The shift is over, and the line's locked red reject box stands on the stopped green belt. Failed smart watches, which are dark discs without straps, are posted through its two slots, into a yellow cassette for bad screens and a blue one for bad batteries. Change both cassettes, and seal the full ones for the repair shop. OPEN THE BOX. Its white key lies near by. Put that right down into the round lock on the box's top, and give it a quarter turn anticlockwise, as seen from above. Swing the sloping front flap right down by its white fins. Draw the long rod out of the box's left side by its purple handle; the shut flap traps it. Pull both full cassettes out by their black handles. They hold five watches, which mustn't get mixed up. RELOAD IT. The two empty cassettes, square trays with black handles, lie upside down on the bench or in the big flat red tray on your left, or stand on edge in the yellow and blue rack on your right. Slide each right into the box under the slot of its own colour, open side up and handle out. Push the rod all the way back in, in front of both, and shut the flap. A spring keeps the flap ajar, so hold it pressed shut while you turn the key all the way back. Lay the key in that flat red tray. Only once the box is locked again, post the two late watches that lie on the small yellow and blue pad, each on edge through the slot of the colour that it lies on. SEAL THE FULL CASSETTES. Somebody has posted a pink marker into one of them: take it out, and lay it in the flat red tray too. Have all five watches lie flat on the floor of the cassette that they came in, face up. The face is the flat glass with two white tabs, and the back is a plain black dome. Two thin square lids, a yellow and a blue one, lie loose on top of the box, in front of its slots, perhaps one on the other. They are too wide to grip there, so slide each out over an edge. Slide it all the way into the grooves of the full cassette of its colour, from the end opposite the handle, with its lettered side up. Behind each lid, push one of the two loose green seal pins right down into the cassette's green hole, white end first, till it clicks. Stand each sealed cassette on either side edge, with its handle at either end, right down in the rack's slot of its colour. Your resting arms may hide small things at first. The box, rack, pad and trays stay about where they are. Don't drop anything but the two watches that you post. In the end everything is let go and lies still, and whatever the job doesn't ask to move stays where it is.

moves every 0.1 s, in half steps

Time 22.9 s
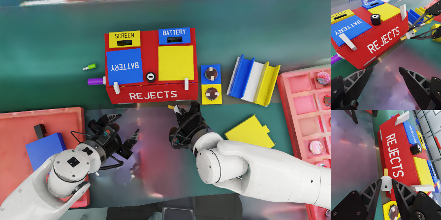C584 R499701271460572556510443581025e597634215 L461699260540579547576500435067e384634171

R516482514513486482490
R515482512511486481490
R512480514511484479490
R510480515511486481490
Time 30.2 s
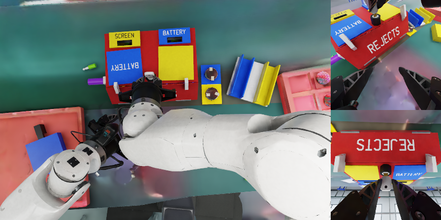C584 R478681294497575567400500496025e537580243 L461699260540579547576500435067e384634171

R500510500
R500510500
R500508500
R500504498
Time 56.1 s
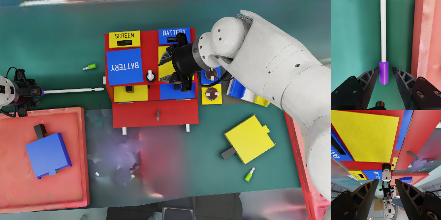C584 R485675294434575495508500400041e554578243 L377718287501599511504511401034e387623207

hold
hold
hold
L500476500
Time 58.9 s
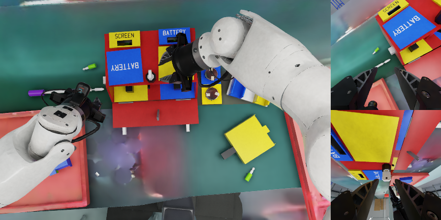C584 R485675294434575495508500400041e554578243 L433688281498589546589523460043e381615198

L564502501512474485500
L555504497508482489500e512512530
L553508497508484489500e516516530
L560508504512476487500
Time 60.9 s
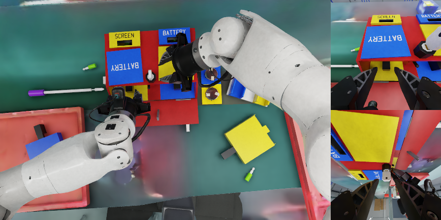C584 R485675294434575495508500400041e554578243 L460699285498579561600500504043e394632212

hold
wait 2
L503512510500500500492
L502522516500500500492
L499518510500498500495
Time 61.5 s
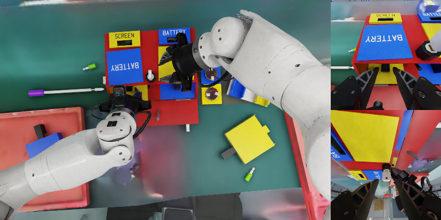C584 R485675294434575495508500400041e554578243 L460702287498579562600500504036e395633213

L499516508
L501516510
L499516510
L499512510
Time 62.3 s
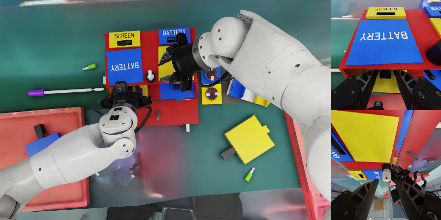C584 R485675294434575495508500400041e554578243 L460707290497579562600500505036e397635214

L500504502500500500472
L502502500500502500472
L500502498500502500485
L500502498498500500488
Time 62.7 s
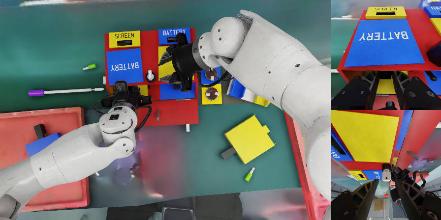C584 R485675294434575495508500400041e554578243 L460707291498578562600500504022e397635214

L500502498498500500487
L500502498500500500487
hold
hold
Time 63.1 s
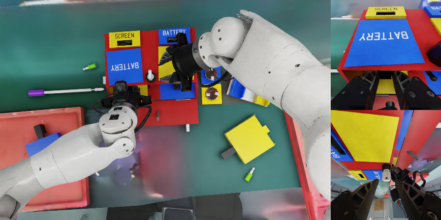C584 R485675294434575495508500400041e554578243 L460707291498578562600500504022e397635214

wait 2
L502498486
L501494474
L501494460
L502494454
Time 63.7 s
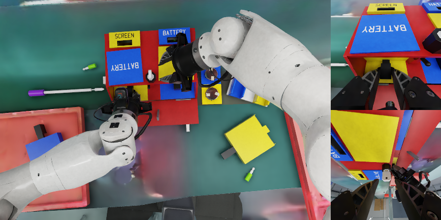C584 R485675294434575495508500400041e554578243 L460707284498579561600500504022e395635212

L504494454
L504494456
L501496464
L502498472
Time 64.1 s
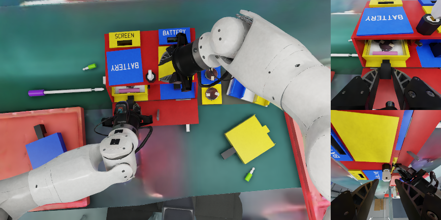C584 R485675294434575495508500400041e554578243 L461707275498579561600500504022e393635209

L502498488500500500522
L500498498500500500522
L500496502502500500516
L499496504
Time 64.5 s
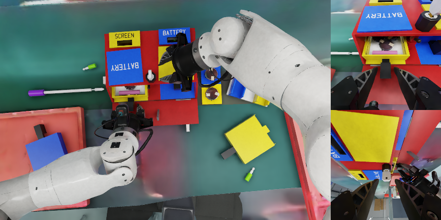C584 R485675294434575495508500400041e554578243 L461707274498579561600500504042e393635208

L499496504
L497496504
L497496504
L500478488
L501462474
L505464478493514507500
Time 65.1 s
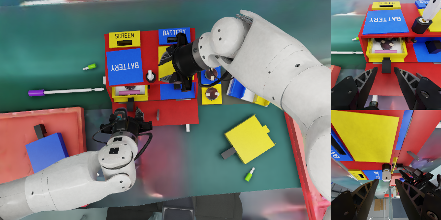C584 R485675294434575495508500400041e554578243 L461703271498580560600501502042e392633207

L504474486486524516500
L498480500485528518500
L501486504485530518500
L499490506485528518500e502492512
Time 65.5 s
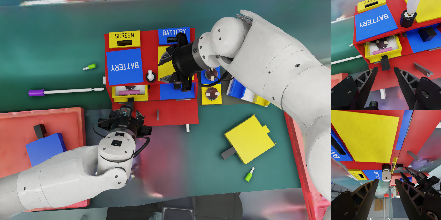C584 R485675294434575495508500400041e554578243 L461700269498586551597514480042e391630210

L499492506486528516500e504494513
L499492506486530514500
L501492506486532514500
L501492506486532514500
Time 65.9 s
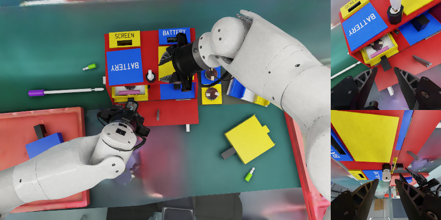C584 R485675294434575495508500400041e554578243 L461698270498591542588521457042e392627213

L501494504486530514500
L499494506486532512500
L499494504485532510500e504464527
L497494508486532512500e505436539
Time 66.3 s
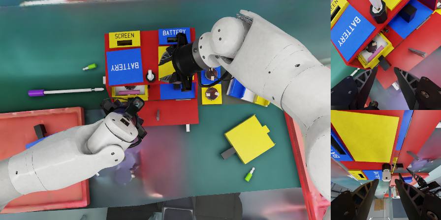C584 R485675294434575495508500400041e554578243 L461698270499595532573522435042e393621218

L497492510486534512500
L497494510487534510500
L492494513487532510500
L492496513487532510500
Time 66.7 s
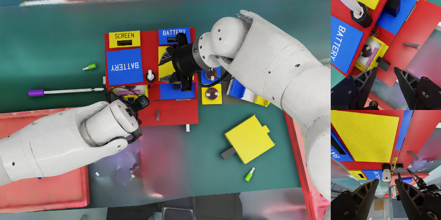C584 R485675294434575495508500400041e554578243 L461697271500598521553518417042e397603227

L492496515487534508500
L494498511487534506500
L495500509487534506500
L497504508485534504500e549434527
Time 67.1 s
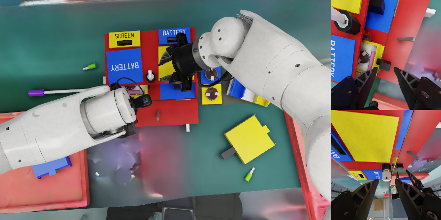C584 R485675294434575495508500400041e554578243 L461698272501599510528510405042e403593231

L495504509485532504500e557432528
L490500513489528505500
L493502507490526503500
L495502505492518501500
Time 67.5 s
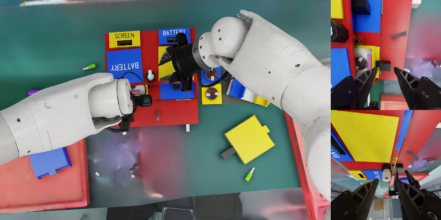C584 R485675294434575495508500400041e554578243 L461698273500600501508501400042e412584235

L497500506496512501500
L497500504500506502500e516486504
Le510490503
hold
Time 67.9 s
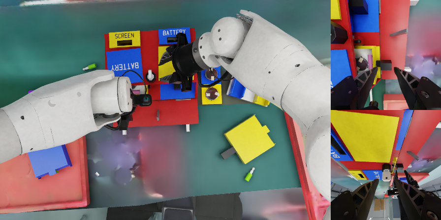C584 R485675294434575495508500400041e554578243 L460698273499600501504501400042e414582236

hold
hold
L502508500
L502518498
L502524500
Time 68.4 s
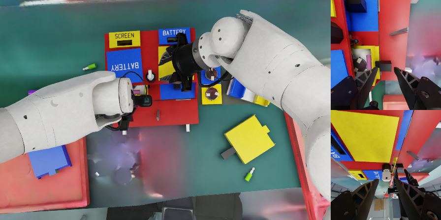C584 R485675294434575495508500400041e554578243 L460701273499600500504500400042e414583237

L502520500
L502514502
L502512502
L502514502
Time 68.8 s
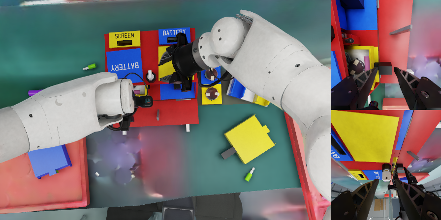C584 R485675294434575495508500400041e554578243 L460704273499600500504500400042e415585238

L502514502
L502514502
L502510502
L500504500500500498474
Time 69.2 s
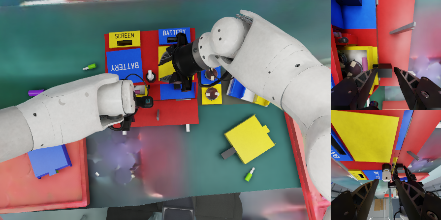C584 R485675294434575495508500400041e554578243 L460706273499600500504500400037e416587238

L500500502500500498474
L500500502500500500485e508492501
L500500502500500500486e508492503
L500500502500500500486
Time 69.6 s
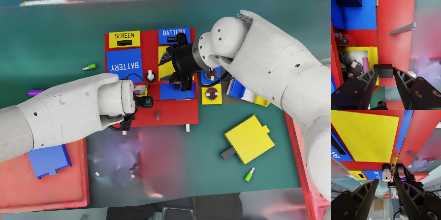C584 R485675294434575495508500400041e554578243 L461706273500600500504500400032e416586238

hold
hold
hold
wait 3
L500496474
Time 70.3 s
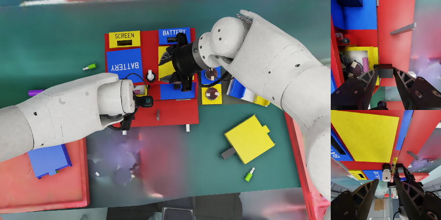C584 R485675294434575495508500400041e554578243 L461706272500600501504501400032e416586238

L501490450
L503490430
L504490428
L503494446
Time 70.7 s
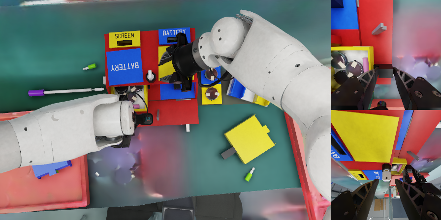C584 R485675294434575495508500400041e554578243 L461704260500600500504500400032e411585235

L505488448
L504482440
L505486450e497478492
L502474452500504500490e502464488
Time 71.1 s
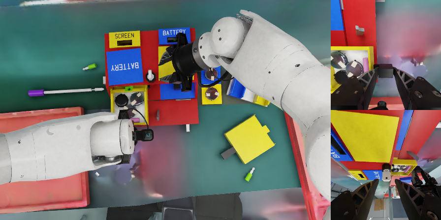C584 R485675294434575495508500400041e554578243 L461702250500600500504500400032e408582232

L499460447502508500490
L496456453498522500490
L490460472500534500490
L485464488502538500490e513436476
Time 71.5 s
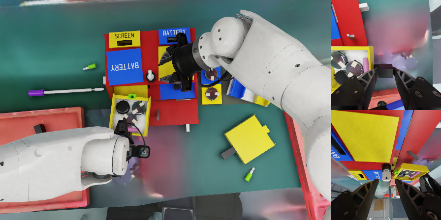C584 R485675294434575495508500400041e554578243 L460694242500600500487500401032e407573227

L484468484500538500490e514442474
L480474485502540500490
L480478483500538500490
L480484481500538502490
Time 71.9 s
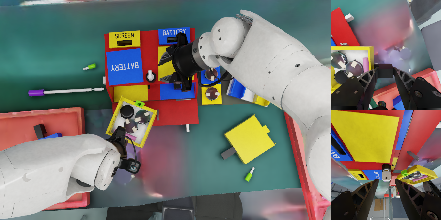C584 R485675294434575495508500400041e554578243 L456689239500600500460500409032e409563222

L480488483502538500490
L479496479500538500490
L477500479500538502490
L476506481500538502490
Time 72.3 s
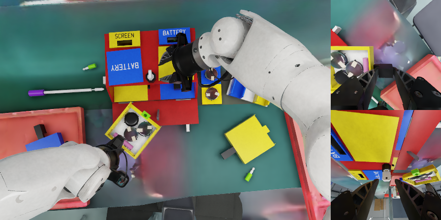C584 R485675294434575495508500400041e554578243 L451689236500600500436500424032e410559218

L478510481500536500490e497494492
L478516481500536500490e498500498
L481522479500536500490
L482530481500538500490
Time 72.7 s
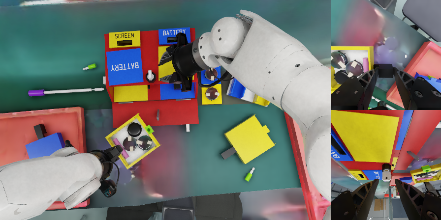C584 R485675294434575495508500400041e554578243 L447692232500600501417501444032e410559219

L483534479498538500490
L482542481498536500490
L482548485500536500490
L486552484500536500490
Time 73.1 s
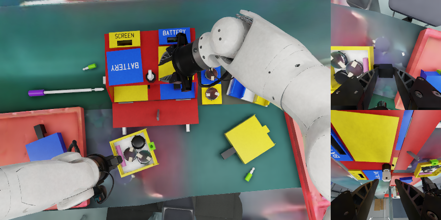C584 R485675294434575495508500400041e554578243 L443701229500600501405500469032e414563225

L490550487500532500490
L491538491500522500490
L494532497500510500490
L500528500500506500490
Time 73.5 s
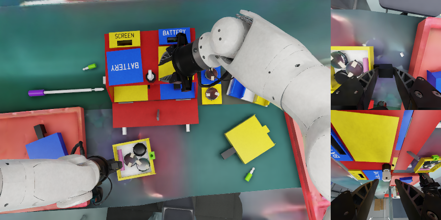C584 R485675294434575495508500400041e554578243 L441709227500600501402500481032e416569231

L502526500
L504520501
L504512501
L506510501
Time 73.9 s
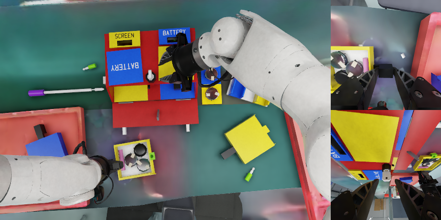C584 R485675294434575495508500400041e554578243 L441713227500600500402500482032e417573234

L504512503
L504514503
L504514503
L506512501
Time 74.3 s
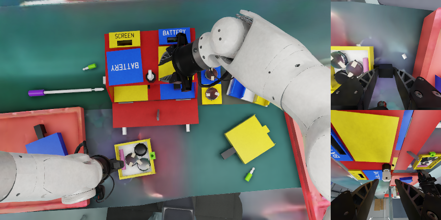C584 R485675294434575495508500400041e554578243 L441715227500600500402500482032e417576235

L506506501
L504502501
hold
hold
R533498512500508498500e517492496
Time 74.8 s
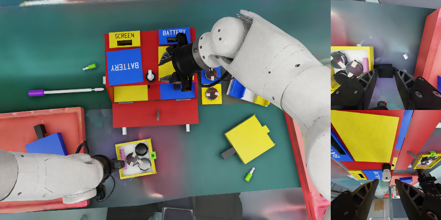C584 R485675295434575495507500400041e556577242 L441716228500600501402500483032e417576235

R615494534503526496500e559474482
R702488545503546494500e604458462
R738486530500556498500e627454442
R706490502498552502500e613466437
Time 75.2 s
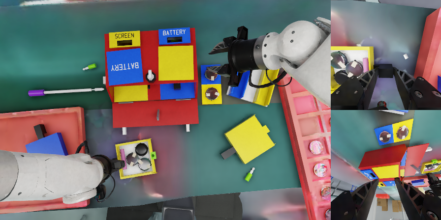C584 R523673301437576517475501403041e573572235 L441716228500600501401500483032e417576235

R631496485497536504500e577480450
R550498489500514502500e531490476
R509498495
hold
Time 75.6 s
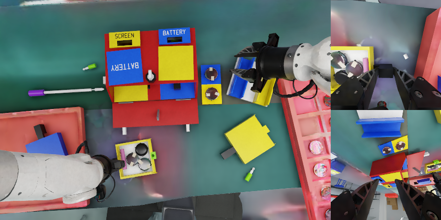C584 R535673300438575523465500406041e582569230 L441716228500600501401500483032e417576236

hold
hold
hold
L500500500500502500514
L500500500500502500509
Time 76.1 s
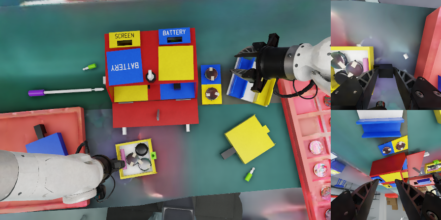C584 R535673300438575523465500406041e582569230 L441716228500600501401500483037e417576236

L500498500500500500505
hold
hold
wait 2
L500476500
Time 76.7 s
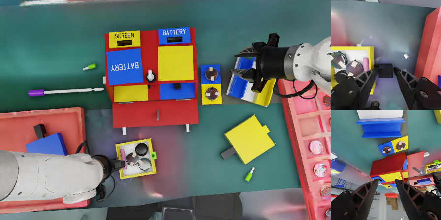C584 R535673300438575523465500406041e582569230 L441715228500600501401500484040e417575235

L502454500
L512440514502494500504
L525436524502486500500
L527452528504476499500
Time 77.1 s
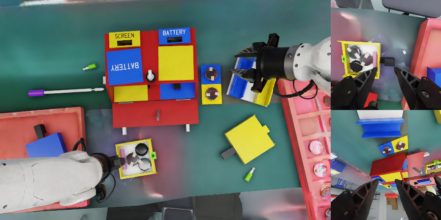C584 R535673300438575523465500406041e582569230 L444704231500600502403500476043e416565229

L521470523506466499500
L518478519506462499500
L522478519506464499500
L520480519506464499500
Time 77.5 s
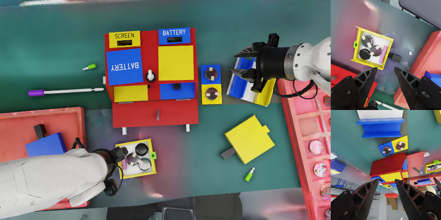C584 R535673300438575523465500406041e582569230 L448699235499600506413502450043e412564226

L520482519506464497500
L522484519506462497500
L521484521506462497500
L522486519505464495500
